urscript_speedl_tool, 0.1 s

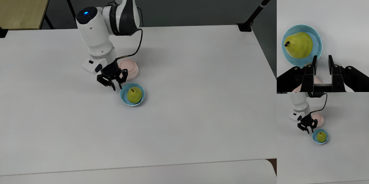R -82 675 345, 19 96 -21, -97 15 -16, 29. Camera 755, 2 90 43, 100 -2 0

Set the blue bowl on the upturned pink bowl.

speedl(in_tool([0.022, 0.001, 0.018, -0.01, -0.07, 0.05]), a=5)
rq_move(173)
